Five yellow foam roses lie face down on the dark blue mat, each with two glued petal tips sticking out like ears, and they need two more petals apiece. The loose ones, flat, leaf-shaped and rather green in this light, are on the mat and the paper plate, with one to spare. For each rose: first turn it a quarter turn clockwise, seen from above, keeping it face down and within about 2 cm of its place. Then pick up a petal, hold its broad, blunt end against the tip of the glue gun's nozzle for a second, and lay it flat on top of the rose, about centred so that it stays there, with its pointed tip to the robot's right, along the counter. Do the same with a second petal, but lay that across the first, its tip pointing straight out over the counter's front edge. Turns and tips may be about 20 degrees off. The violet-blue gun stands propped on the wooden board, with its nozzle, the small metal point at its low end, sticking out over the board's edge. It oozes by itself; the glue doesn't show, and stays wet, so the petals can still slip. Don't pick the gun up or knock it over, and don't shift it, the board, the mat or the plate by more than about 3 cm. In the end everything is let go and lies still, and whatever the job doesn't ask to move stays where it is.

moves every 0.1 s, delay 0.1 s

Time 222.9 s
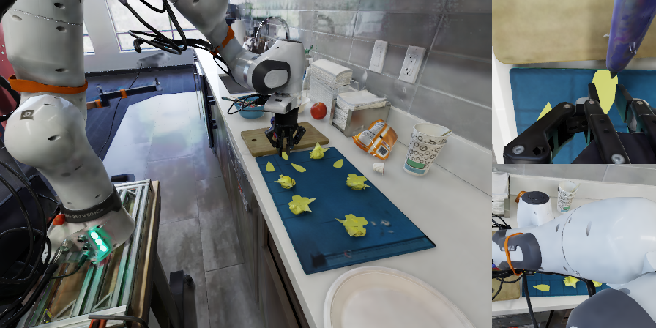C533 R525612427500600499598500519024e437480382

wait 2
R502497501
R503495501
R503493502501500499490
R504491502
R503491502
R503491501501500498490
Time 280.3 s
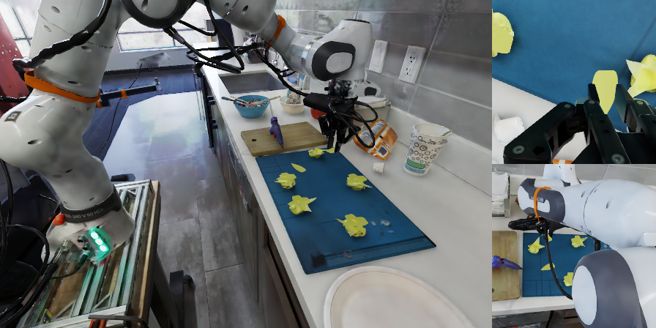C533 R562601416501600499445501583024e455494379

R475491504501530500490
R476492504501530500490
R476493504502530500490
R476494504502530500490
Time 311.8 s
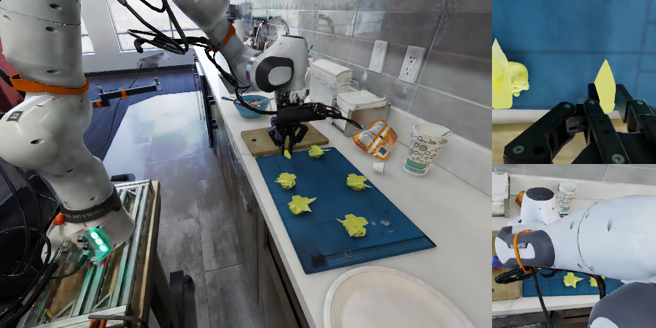C533 R528609424501600500402501482024e438480377

R506477494501502502490
R506471498501507501490
R509475502502514501490
R511481505502521501490
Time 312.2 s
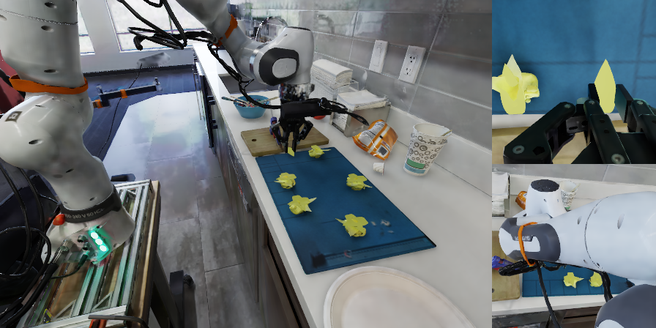C533 R530603421501600498401501486024e437479376

R513489507502525501490
R515495508503526501490
R517499510503527501490
R519502511503527502490
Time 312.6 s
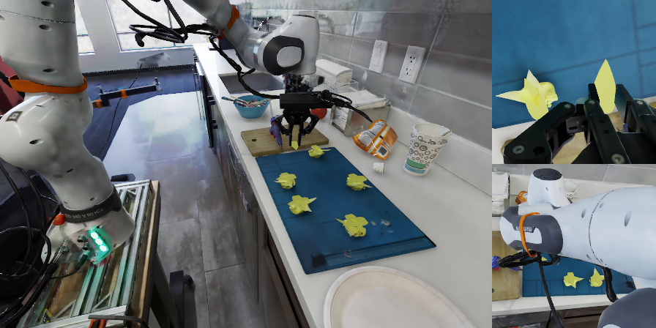C533 R533598421502600498401502510024e436478376

R520504512503528502490
R522506513503528502490
R522507514502528502490
R522507514502528502490
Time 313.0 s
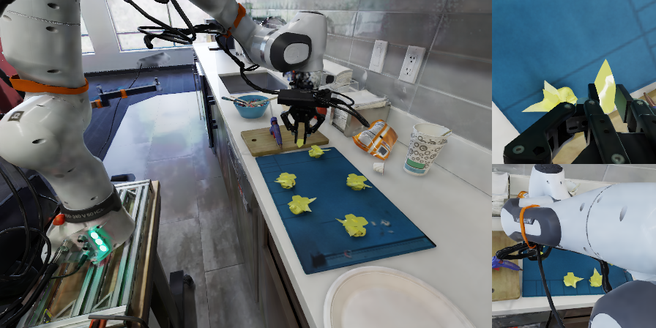C533 R538596421502600498407502537024e439480377

R522508514503528501490
R522508514503528501490
R522509513503528502490
R522509512502527502490
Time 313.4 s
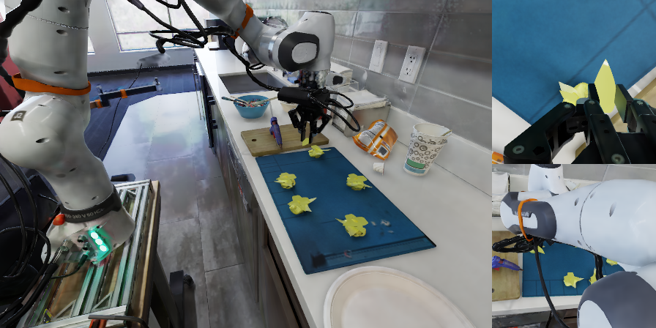C533 R543597423502600498422502562024e442483379

R522509512502527502490
R521510513502528501490
R519512513503528501490
R517513512503528501490
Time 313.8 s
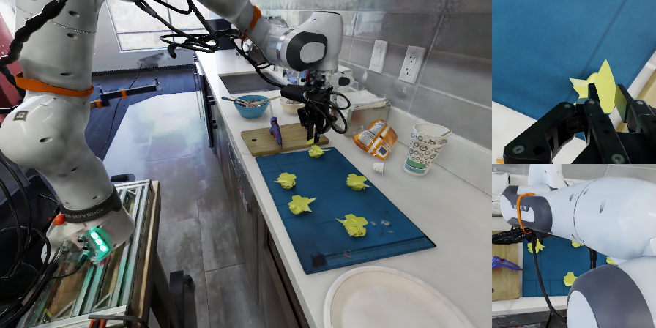C533 R549597424502600498442503581024e445486381

R514515511503527502490
R512517510502527502490
R509515509502519502490
R506515508502516502490
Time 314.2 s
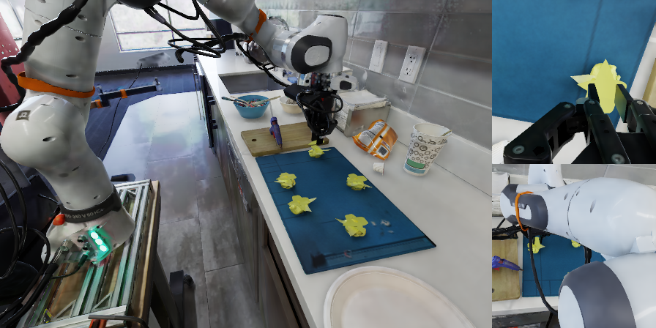C533 R552599424502600498466502594024e448488383

R504515508502514502490
R503514507502513501490
R502515507502509501490
R503516508502505501490
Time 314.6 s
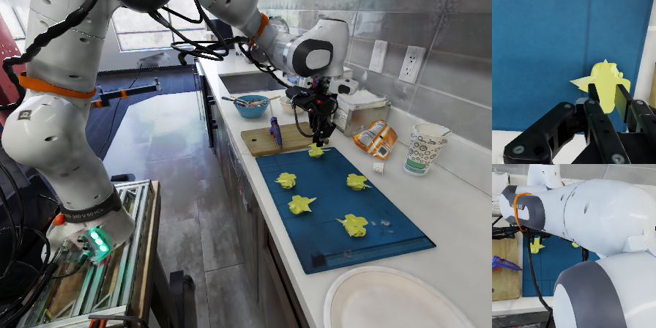C533 R552601424501600498479502598024e449490384

R503515508503502501490
R504513508503501501490
R505511508
R505509508
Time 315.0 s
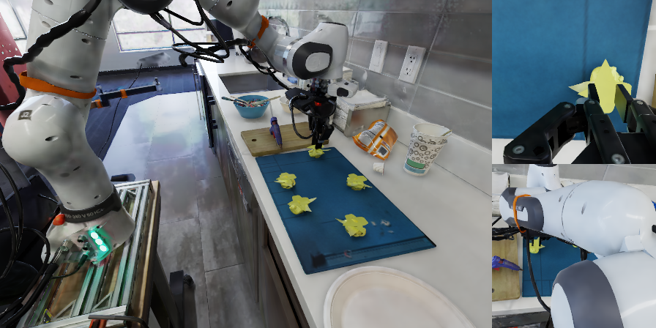C533 R552603425500600498482502598024e449490385

R505508507
R505508507
R505508506
R504506504
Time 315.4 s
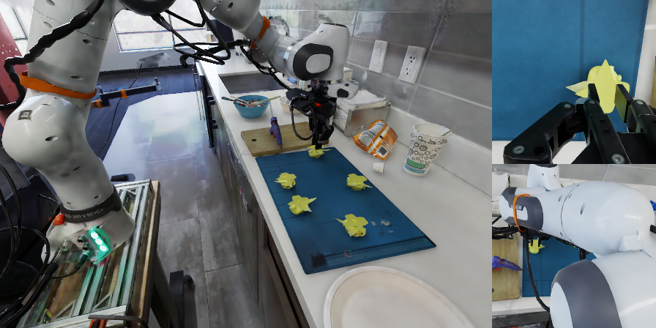C533 R552604426499600499483501599024e450491385

R503504503
R501501501
hold
R500498500
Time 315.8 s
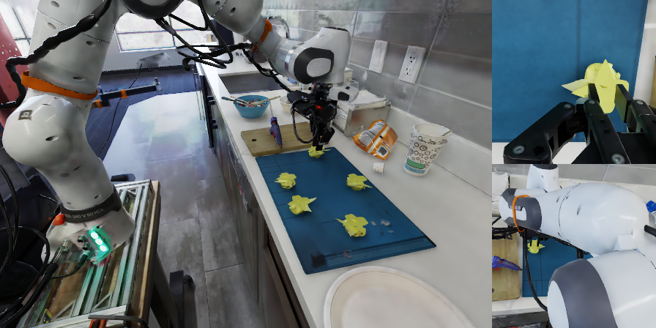C533 R553606427500600500483500598024e451493386

R499498499
R499498499
R498499499
R498499499
R498499500
R498499499
R498499499
R498499499
R498499499
R498499499
R498499499
R498499499
R498499499
R498499499
R498500499
R498500499
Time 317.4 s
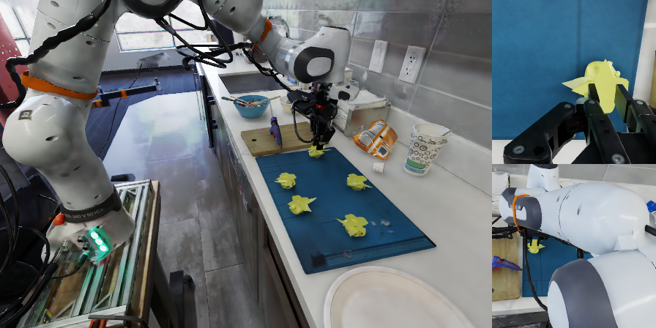C533 R554605427500600500482500598024e451492386

hold
hold
hold
hold
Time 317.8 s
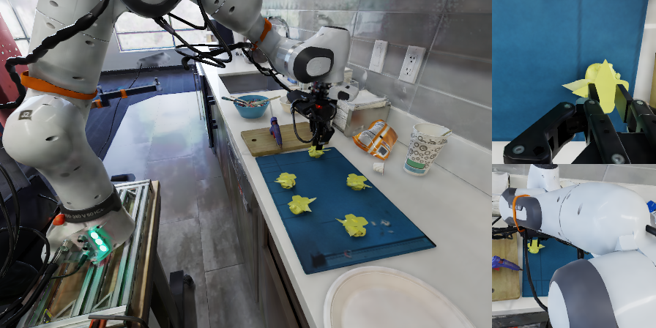C533 R553605426500600500482500598024e451492386

hold
R500500500500500500540
R500500500500500500540
R500500500500500500540
R500500500500500500540
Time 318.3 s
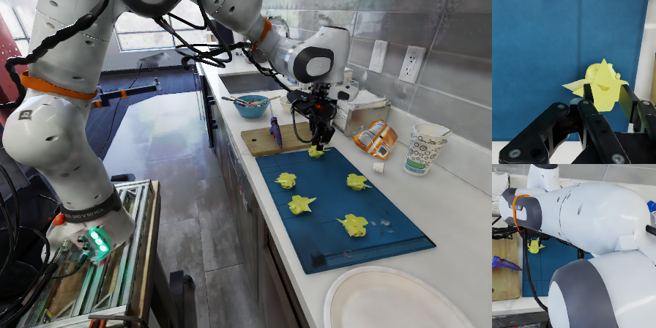C533 R553605426500600500482500598038e451492386

R500500500500500500540
R500500500500500500537
R500500500500500500528
R500500500500500500519
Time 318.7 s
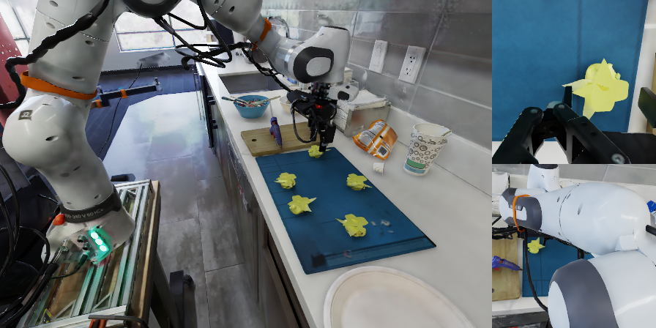C533 R553605426500600500482500598074e451492386

R500500500500500500510
hold
hold
hold
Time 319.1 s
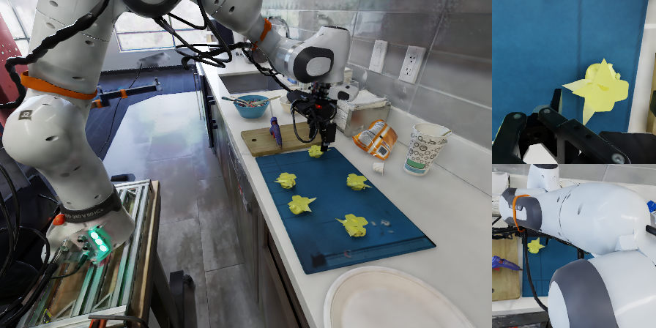C533 R553605426500600500482500598088e451492386

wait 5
R500493500
R500486500
R500474500
R499465500
R498458497
R498454495
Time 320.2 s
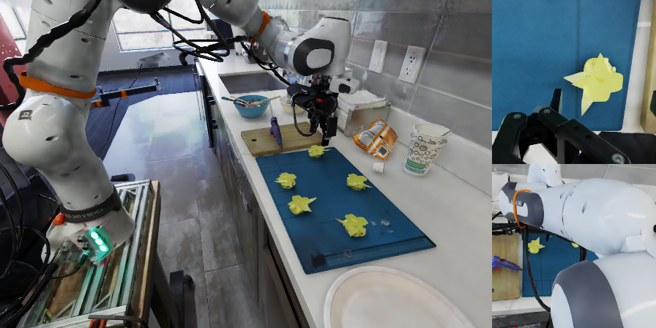C533 R553599426501600501482499598088e449490385

R496455489499499501500
R495457483
R493461476
R491465471
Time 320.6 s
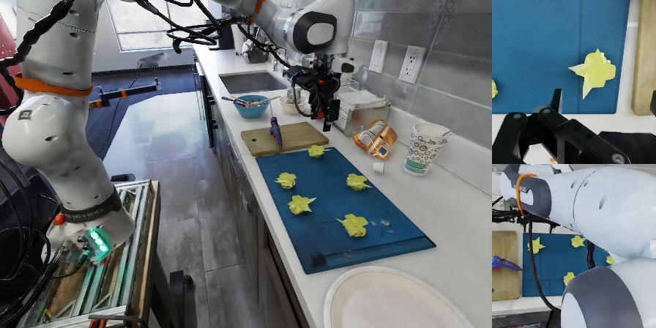C533 R552585424501600501482499598088e444485382

R489468468
R487469468
R486470468
R485469469499498501500
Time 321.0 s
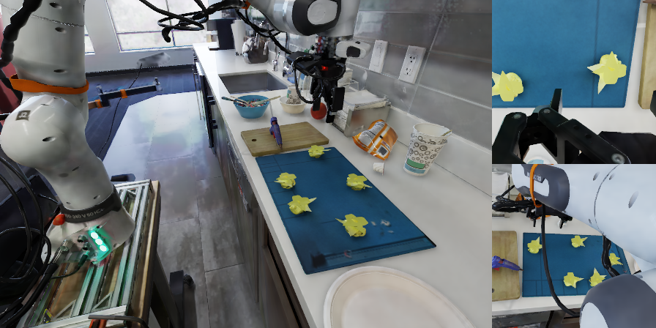C533 R550575416501600501482499598088e439480378

R486471472
R486473474
R488478477
R490482480
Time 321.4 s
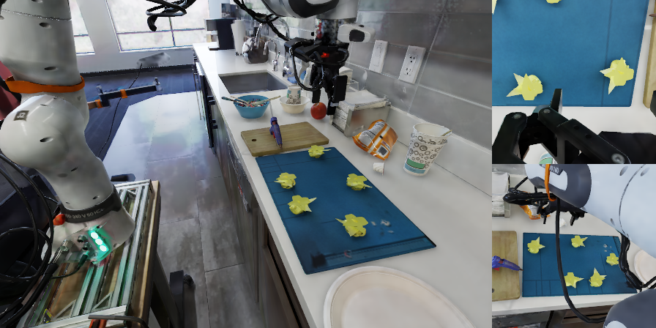C533 R547566408501600501481499598088e433476374

R492486484
R494489486498498501500
R496493491
R498497493
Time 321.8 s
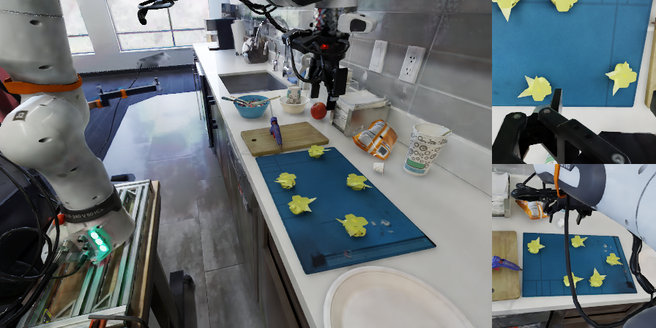C533 R545561404501600501481499598088e430474372

R499499495
R500500495
R500500495
R500499495
R501499496
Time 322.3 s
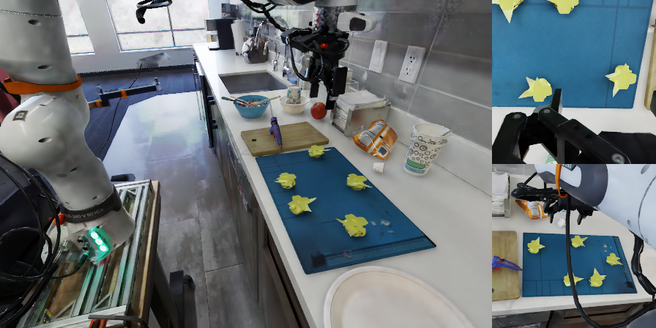C533 R544561403500600501480499598088e429474372

R502499496
R502499497
R502499499
R502498500
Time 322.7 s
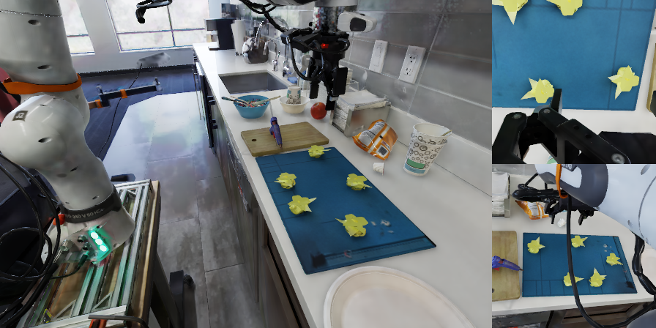C533 R544561402500600500479500598088e429474372

R502498501
R502499501
hold
hold
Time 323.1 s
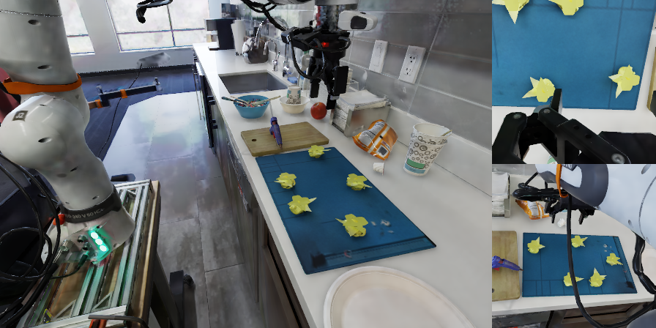C533 R544560402500600500479500598088e429474372

hold
hold
hold
hold
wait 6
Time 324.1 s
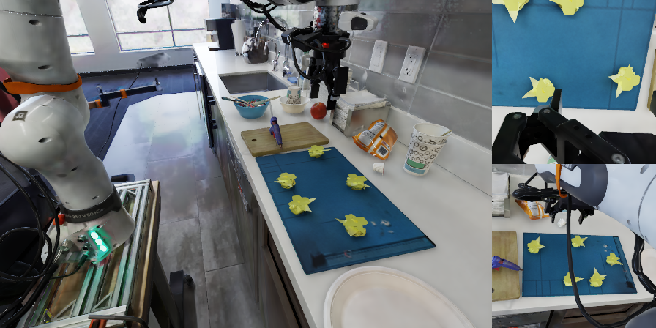C533 R544561402500600500479500598088e430474372

hold
hold
hold
hold
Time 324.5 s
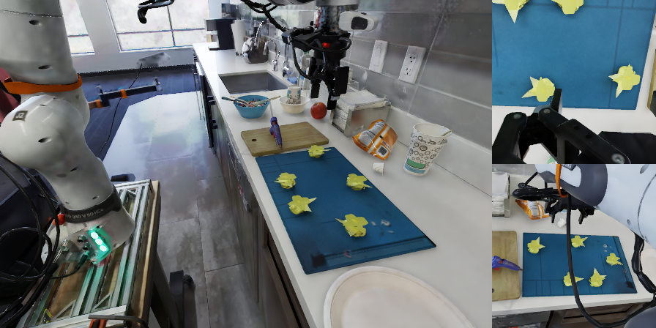C533 R544561402500600500479500598088e430474372

hold
hold
hold
hold
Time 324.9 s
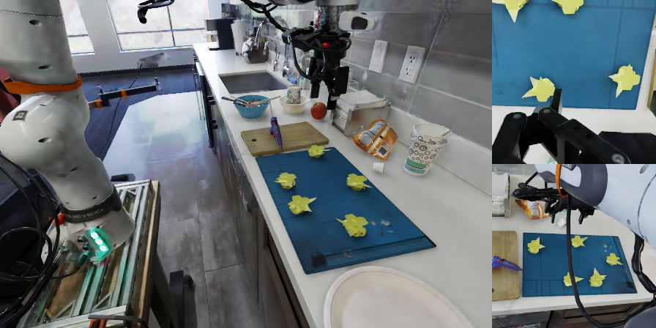C533 R544561402500600500479500598088e430474372

hold
hold
hold
hold
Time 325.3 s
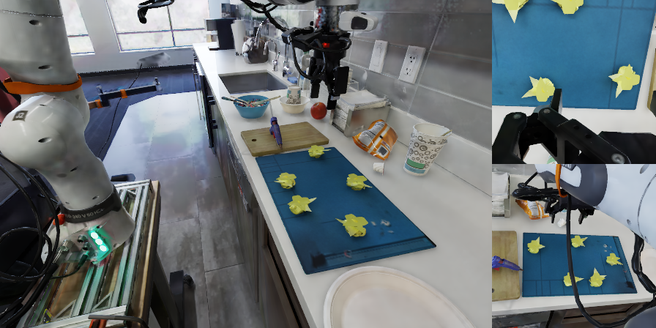C533 R544561402500600500479500598088e430474372

done
